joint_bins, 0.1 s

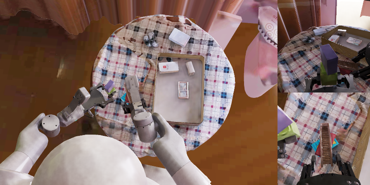R joints 11 12 -52 -86 39 43 -27, 392 37 70, 50 28 -82, 50 -87 0, 47. L joints 7 26 25 -69 -19 -23 -25, 412 132 104, 74 -62 -24, -64 -77 0, 32. Camera 73 -50 1295, 28 6 -96, 20 -98 0

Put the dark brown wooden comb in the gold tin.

128 128 128 128 128 129 128 146 128 128 128 128 128 128 128 90
